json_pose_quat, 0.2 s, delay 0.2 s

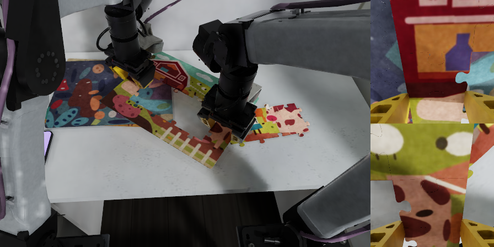R 228 -116 63, -1 -1 -100, -62 -79 1, 50. L 389 87 59, -1 0 -100, -60 -80 1, 50. Camera -74 1 539, 56 -6 -83, -7 -100 3
{"right": {"position": [0.228, -0.116, 0.063], "rotation": [0.005, 0.945, -0.326, -0.002], "gripper": 0.050}, "left": {"position": [0.389, 0.087, 0.059], "rotation": [0.005, 0.948, -0.318, -0.006], "gripper": 0.050}}

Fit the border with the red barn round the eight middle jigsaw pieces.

{"right": {"position": [0.247, -0.182, 0.066], "rotation": [-0.002, 0.976, -0.215, 0.009], "gripper": 0.039}, "left": {"position": [0.361, 0.048, 0.071], "rotation": [-0.003, 0.977, -0.211, 0.010], "gripper": 0.039}}
